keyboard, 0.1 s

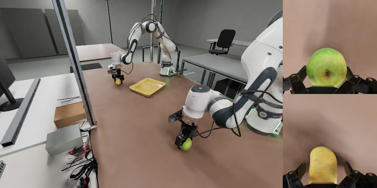R -264 611 1307, 1 100 -1, -88 1 48, 84. L 238 594 462, 0 100 -1, 80 0 60, 84. Camera 624, 0 50 86, 100 1 0

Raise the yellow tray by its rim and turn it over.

-
